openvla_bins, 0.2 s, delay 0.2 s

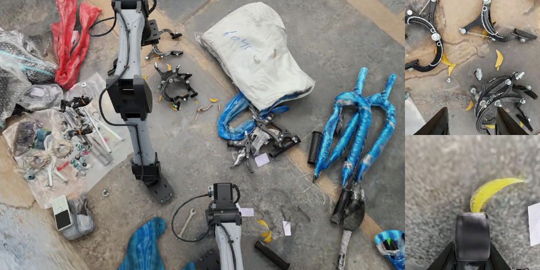R 64 282 995, 1 25 97, 98 -18 4, 24. L -193 -310 987, -5 13 99, 96 -26 8, 39. Camera 1068, 0 -27 -96

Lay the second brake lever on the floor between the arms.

128 128 128 127 128 128 0 128 128 128 128 128 128 105
